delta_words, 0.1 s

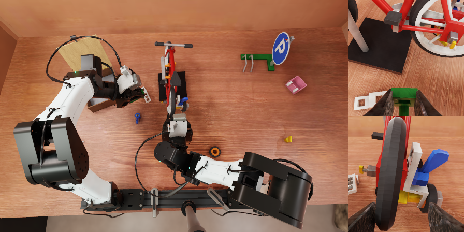R -9 675 224, -6 26 96, 100 3 5, 50. L -138 660 311, 75 63 20, 29 -4 -96, 22. Camera 786, -2 95 32, 100 2 0

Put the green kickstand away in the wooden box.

R up 10 near 25 tipaway 1 tipleft 1 open 1 L left 82 down 6 away 41 tipnear 4 ccw 17 tipleft 13 close 10
